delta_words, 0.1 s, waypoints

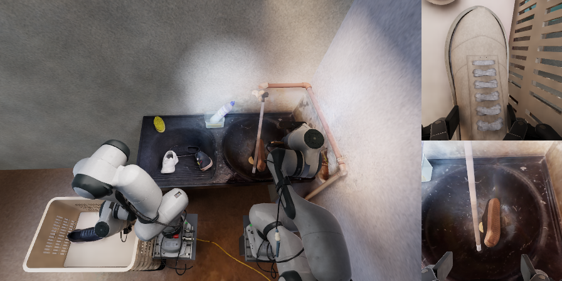R 351 897 522, 1 89 46, 100 0 -3, 89. L -490 1310 245, -1 95 31, -14 -31 94, 65. Camera 1157, 0 85 52, 100 0 0

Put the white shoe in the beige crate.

R open 1 L near 3 tipaway 0 open 25
